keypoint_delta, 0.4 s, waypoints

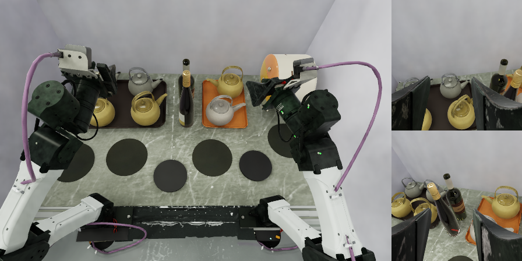R 188 477 452, -42 -8 90, 88 21 43, 50. L -229 430 454, 10 -14 98, 99 5 -10, 49. Camera 925, 3 85 52, 100 -3 0

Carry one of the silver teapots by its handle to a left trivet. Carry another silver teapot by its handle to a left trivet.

R525562612442562430426547473 L443559637502522502494516502
